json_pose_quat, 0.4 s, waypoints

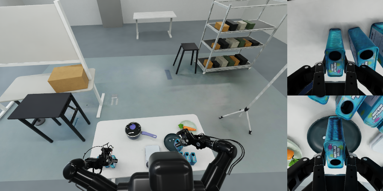R 381 -243 140, 25 11 -96, -40 92 0, 37. L 282 370 84, 27 -4 -96, 12 99 0, 36. Camera -77 63 1296, 69 0 -73, -3 -100 -3
{"right": {"position": [0.381, -0.243, 0.140], "rotation": [0.137, -0.204, 0.969, 0.029], "gripper": 0.037}, "left": {"position": [0.282, 0.370, 0.084], "rotation": [0.136, 0.059, 0.989, -0.010], "gripper": 0.036}}

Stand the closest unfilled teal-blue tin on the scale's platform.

{"right": {"position": [0.374, -0.346, 0.140], "rotation": [0.140, -0.028, 0.990, 0.006], "gripper": 0.000}, "left": {"position": [0.282, 0.370, 0.110], "rotation": [0.136, 0.055, 0.989, -0.009], "gripper": 0.000}}
